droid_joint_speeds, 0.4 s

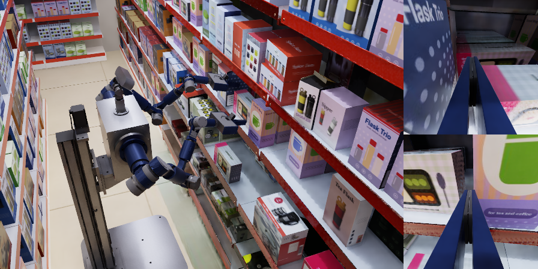R joints -56 115 56 -88 -41 65 35, 686 -1 426, 96 6 -26, 5 -100 -3, 0. L joints -131 -90 115 -98 6 63 -23, 792 283 498, 96 -15 -25, -15 -99 3, 0. Torso joints 555. Base. Camera -140 -1387 1442, 32 76 -56, 92 -39 0

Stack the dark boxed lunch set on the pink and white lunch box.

[0.02, 0.04, 0.00, 0.08, -0.03, -0.02, 0.04, 1.00, 0.00, 0.03, -0.02, -0.01, -0.03, 0.00, 0.02, 1.00, 0.000, 0.000, 0.000, 0.000]
